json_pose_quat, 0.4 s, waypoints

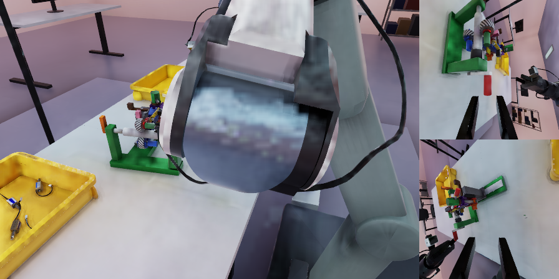R 293 -160 206, 28 53 -80, -12 -81 -58, 36. L 193 115 165, 63 -64 -44, 10 -49 87, 27. Camera -87 676 538, 33 -77 -54, -92 -39 -1
{"right": {"position": [0.293, -0.160, 0.206], "rotation": [0.295, -0.943, 0.099, -0.115], "gripper": 0.036}, "left": {"position": [0.193, 0.115, 0.165], "rotation": [0.459, 0.820, 0.211, 0.268], "gripper": 0.027}}

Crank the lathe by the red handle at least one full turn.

{"right": {"position": [0.289, -0.173, 0.205], "rotation": [0.302, -0.945, 0.035, -0.122]}, "left": {"gripper": 0.028}}
